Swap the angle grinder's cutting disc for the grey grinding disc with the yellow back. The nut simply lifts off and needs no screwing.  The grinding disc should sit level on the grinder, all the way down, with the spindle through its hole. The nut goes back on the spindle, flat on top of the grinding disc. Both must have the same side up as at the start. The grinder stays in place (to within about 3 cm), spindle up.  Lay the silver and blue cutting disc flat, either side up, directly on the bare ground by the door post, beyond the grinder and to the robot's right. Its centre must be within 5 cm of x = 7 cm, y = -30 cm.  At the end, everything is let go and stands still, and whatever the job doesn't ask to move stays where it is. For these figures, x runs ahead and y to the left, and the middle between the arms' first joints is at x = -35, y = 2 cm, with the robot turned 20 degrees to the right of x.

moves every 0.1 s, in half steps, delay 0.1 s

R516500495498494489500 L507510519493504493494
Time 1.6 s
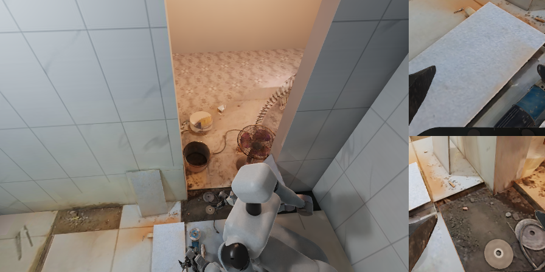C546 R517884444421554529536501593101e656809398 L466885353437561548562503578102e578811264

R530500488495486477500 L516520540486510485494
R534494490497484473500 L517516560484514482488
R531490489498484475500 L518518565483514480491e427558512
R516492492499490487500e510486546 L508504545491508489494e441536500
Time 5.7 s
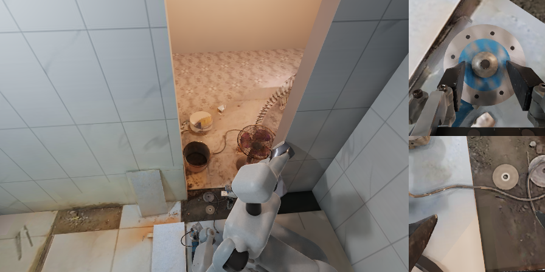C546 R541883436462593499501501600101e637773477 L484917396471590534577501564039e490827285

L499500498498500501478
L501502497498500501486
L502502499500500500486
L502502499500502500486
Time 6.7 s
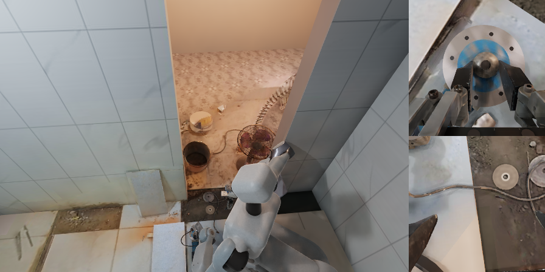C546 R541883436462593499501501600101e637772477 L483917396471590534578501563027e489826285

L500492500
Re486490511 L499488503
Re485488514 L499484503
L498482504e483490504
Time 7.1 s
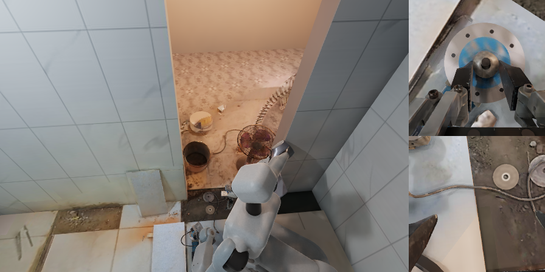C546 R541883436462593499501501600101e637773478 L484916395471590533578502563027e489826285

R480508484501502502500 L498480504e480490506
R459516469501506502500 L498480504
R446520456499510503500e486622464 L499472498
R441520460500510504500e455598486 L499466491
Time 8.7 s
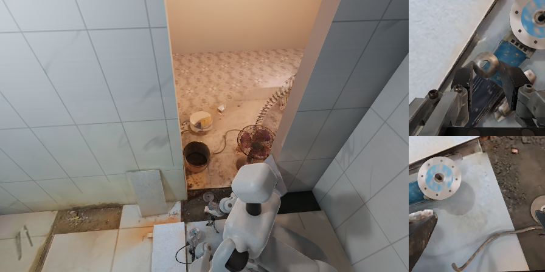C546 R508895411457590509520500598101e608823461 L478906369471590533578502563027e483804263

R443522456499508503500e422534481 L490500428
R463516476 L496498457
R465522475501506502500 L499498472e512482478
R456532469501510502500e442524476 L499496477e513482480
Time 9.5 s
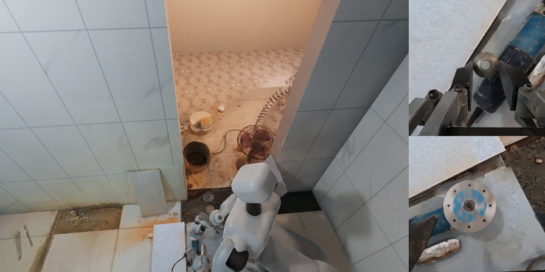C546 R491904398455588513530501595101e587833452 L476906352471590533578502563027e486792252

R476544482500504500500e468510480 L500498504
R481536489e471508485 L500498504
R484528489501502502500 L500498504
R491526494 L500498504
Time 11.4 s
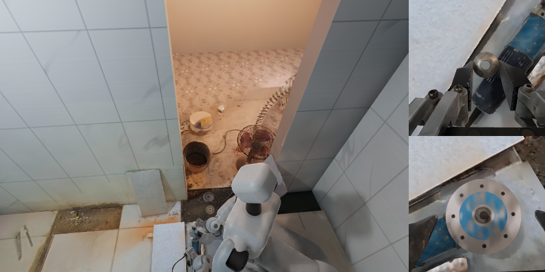C546 R485918395455588515533501594101e582836446 L476906353471590534578501563027e486792253

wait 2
R499508498
R499516498
R502518499
R500512500
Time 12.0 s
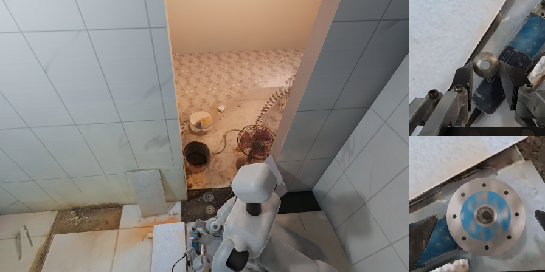C546 R485920394455588515533501594101e581837446 L476906353471590534578501563027e486792253

R500512500
R500514500
R501516502
R500510500
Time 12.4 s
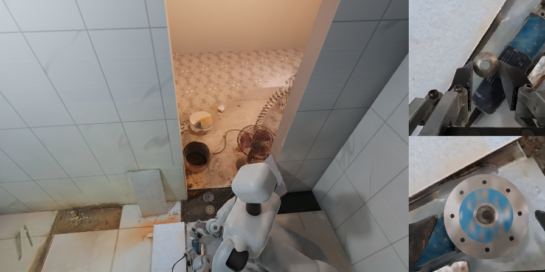C546 R485923394455588515533501594101e581837445 L476906353471590534578502563027e486792253

R501504502502500499491
R500500500500500500491
R500500500500500500471
R501500502500500500475
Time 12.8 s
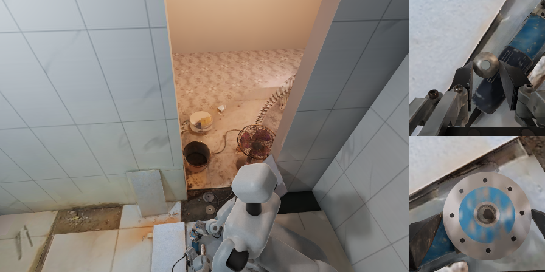C546 R485924394455588515533501594090e581837445 L476906353471590534578502563027e486792253

R501500502500500500484
R499500503500500500488
R499500503500500500488
R501500502500500500488
R501496502
R499490503
R500482504
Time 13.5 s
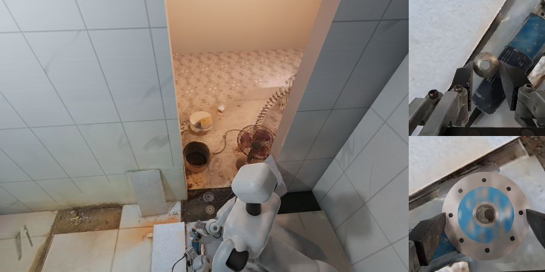C546 R485923394455588515533501594083e581837445 L476906353471590534578502563027e486792253

R500478504
R498470504
R498464504
R492458522
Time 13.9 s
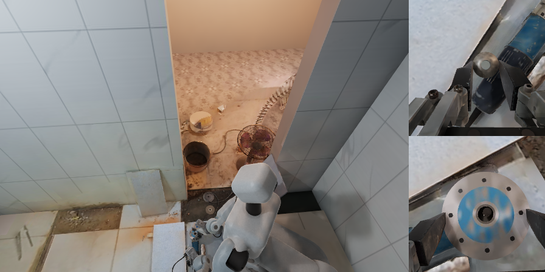C546 R485919394455588515533501594083e582836446 L476906353471590534578502563027e486792253

R491456541
R487472565
R487488572
R490498578
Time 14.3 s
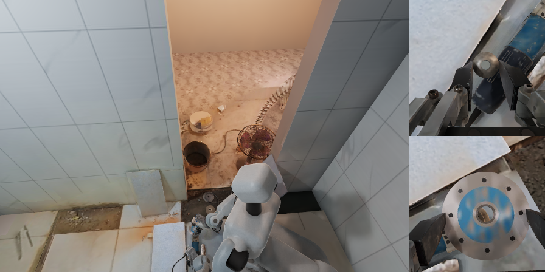C546 R484914402455588514532501595083e583833452 L476906353471590534578502563027e486792253

R488498577
R488500577
R490500580
R493502581e499466546
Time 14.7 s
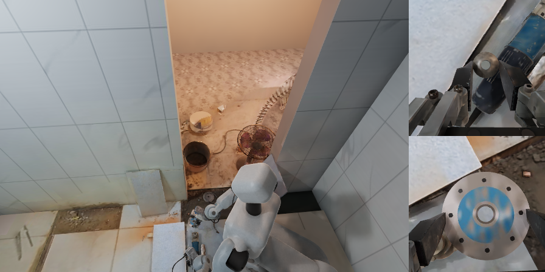C546 R483914416455588514532502595083e586828460 L476906353471590534578502563027e486792253

R490502580e496464545
R488500581
R492506576
R491510579
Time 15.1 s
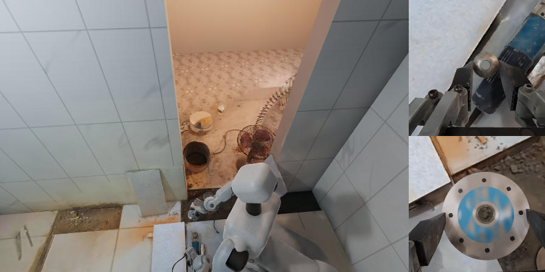C546 R481915431455588514532502595083e586822467 L476906353471590534578502563027e486792253

R491512579
R491520579
R491528575e488476522
R494532575e484478520
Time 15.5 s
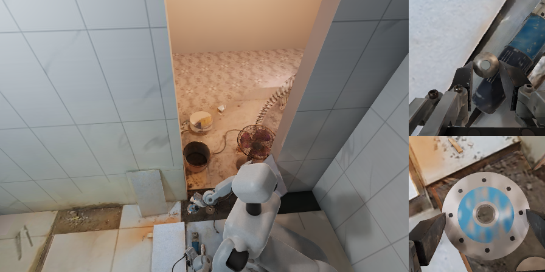C546 R479919444454588513532502595083e587818471 L476906353471590534578502563027e486792253

R494544565
R497556554
R500560545
R500562533
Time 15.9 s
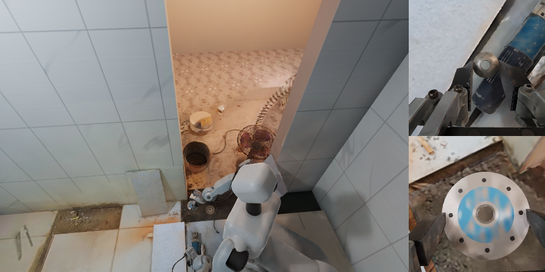C546 R478929455454588514532502595083e584817473 L476906353471590534578502563027e486792253

R500560522
R500554512
R503544512
R502524511
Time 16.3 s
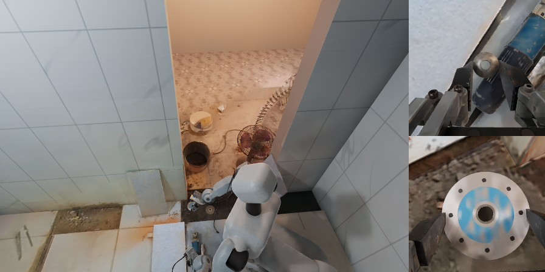C546 R478940458454588514532502595083e581820470 L476906353471590534578502563027e486792253

R502518506
R498520501
R501522502
R502518503
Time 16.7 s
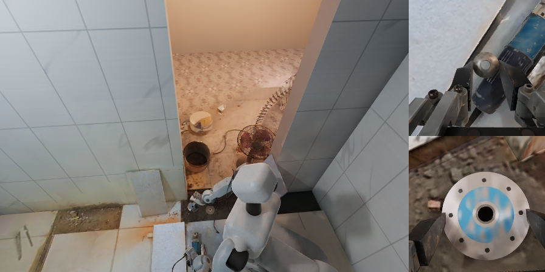C546 R478944459455588514533501595083e579821468 L476906353471590534578502563027e486792253

R500514504
R499508503
R498510501
R498512501
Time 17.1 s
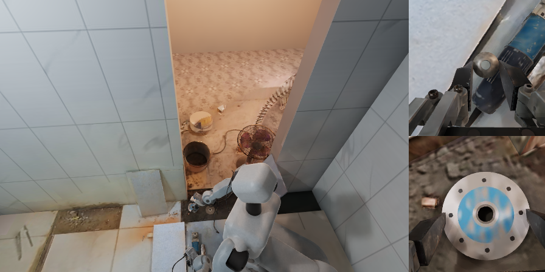C546 R478947459455588515533501594083e578822467 L476906353471590534578502563027e486792253

R500514500
R499508503
hold
hold
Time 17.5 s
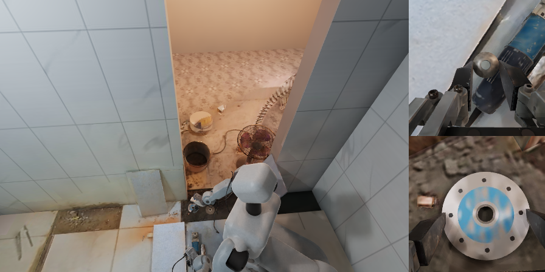C546 R478949459455588515533501594083e577823465 L476906353471590534578502563027e486792253

hold
hold
R498498501500500500516
R498498501500500500516
R500498500500500500512
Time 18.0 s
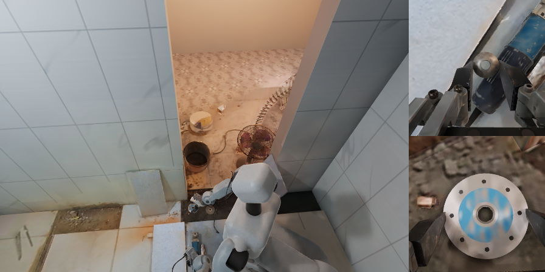C546 R478949459455588515533501594089e577823465 L476906353471590534578502563027e486792253

hold
hold
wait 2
R504474502
R508446502
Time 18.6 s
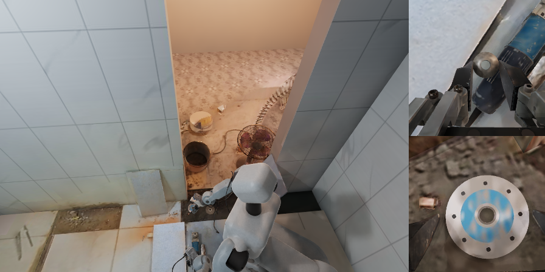C546 R478948459455588515533501595097e578823466 L476906353471590534578502563027e486792253

R530450495
R551466486
R570480483
R570488483
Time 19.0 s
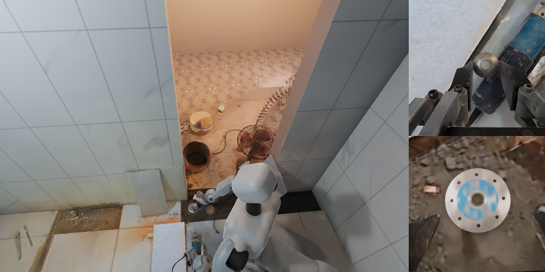C546 R486940459455588515533500594097e587818471 L476906353471590534578502563027e486792253

R570496483e559492503
R575502483e559492500
R548502490
R542500492
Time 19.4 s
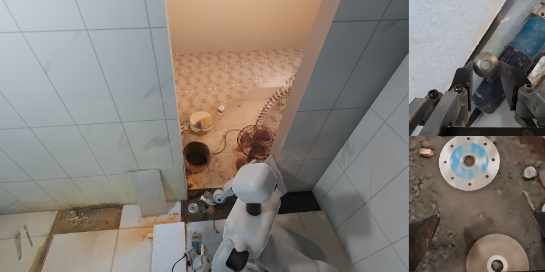C546 R500939457455588515533501595097e598815473 L476906353471590534578502563027e486792253

R546498494
R555504493
R542504492
R533502493
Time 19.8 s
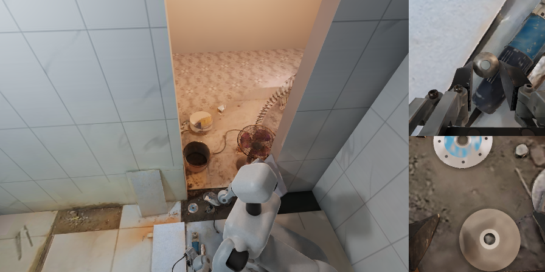C546 R509939456455588515533501594097e603813474 L476906353471590534578502563027e486792253

R521502496
R517508496
R512512497
R518514498
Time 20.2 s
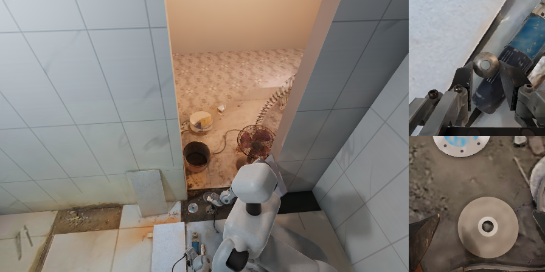C546 R512940455455588515533501594097e606812474 L476906353471590534578502563027e486792253

R516514499
R513514499
R513514499
R509510496
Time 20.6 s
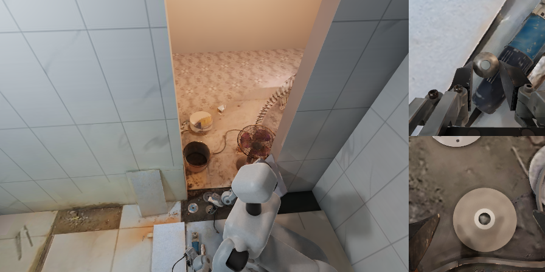C546 R515942455455588515533501594097e606812473 L476906353471590534578502563027e486792253

R507506496
R503504498
R502502499
R502502499
Re506506494
hold
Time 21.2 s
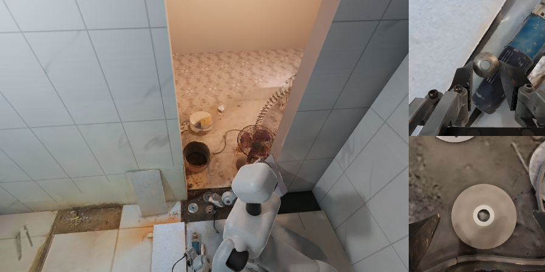C546 R516943455455588515533501594097e607813473 L476906353471590534578502563027e486792253

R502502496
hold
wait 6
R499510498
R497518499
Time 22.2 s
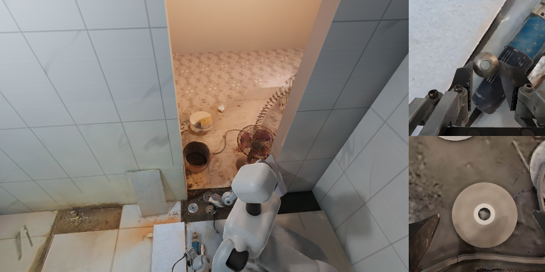C546 R516944455455588515533501595097e607813472 L476906353471590534578502563027e486792253

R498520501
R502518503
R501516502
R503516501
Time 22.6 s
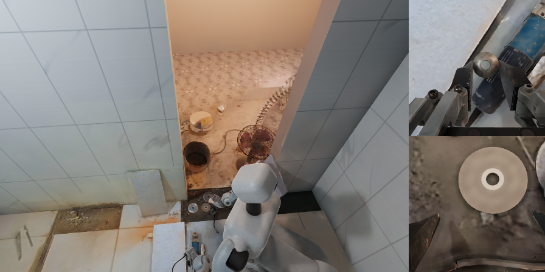C546 R515947455455588515533501594097e606815471 L476906353471590534578502563027e486792253

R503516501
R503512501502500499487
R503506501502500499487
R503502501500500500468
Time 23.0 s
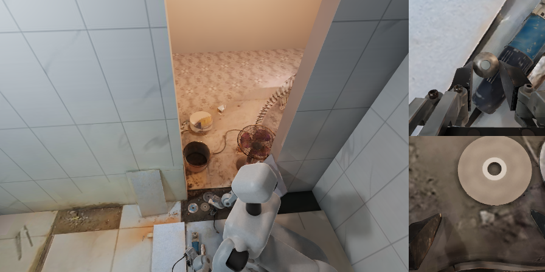C546 R515949455455588515533501594090e605817470 L476906353471590534578502563027e486792253

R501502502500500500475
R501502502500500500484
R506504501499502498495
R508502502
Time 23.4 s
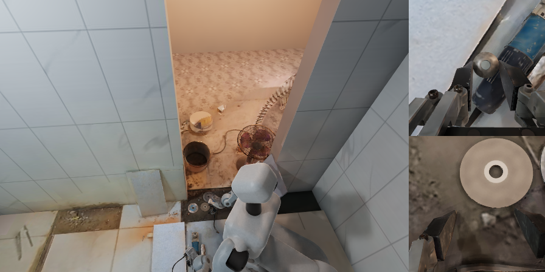C546 R515949454454588515533501594063e605817470 L476906353471590534578502563027e486792253

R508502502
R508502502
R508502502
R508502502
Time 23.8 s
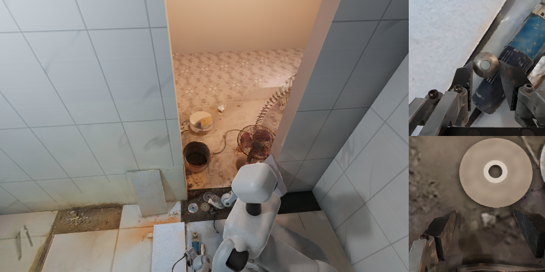C546 R515949454455588515533501594063e605817470 L476906353471590534578502563027e486792253

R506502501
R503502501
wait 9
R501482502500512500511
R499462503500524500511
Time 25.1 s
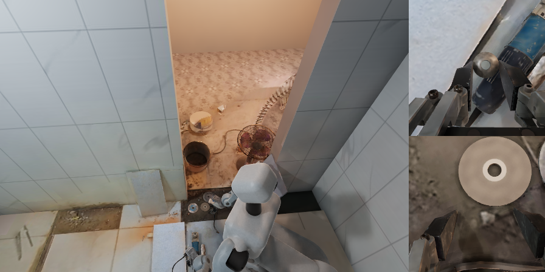C546 R516949455456588516535501594064e606817470 L476906353471590534578502563027e486792253

R482460502499530503515
R470468505500532504509
R466480506500534504511
R463486509499536506507
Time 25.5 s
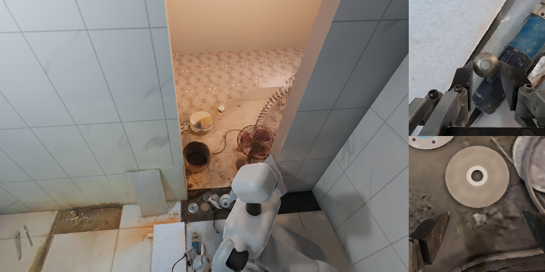C546 R515944456462589526555499583080e606818468 L476906353471590534578502563027e486792253

R464490514499536506511
R467494519501534502508
R474496512501522502505e489526472
R473494510500518504507e491522475
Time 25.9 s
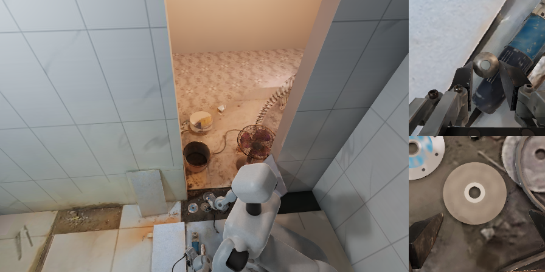C546 R510943458469589534573500568091e603824462 L476906353471590534578502563027e486792253

R483498514499520503506
R476496511500518504500
R477494512502516503500
R479498511501516502500
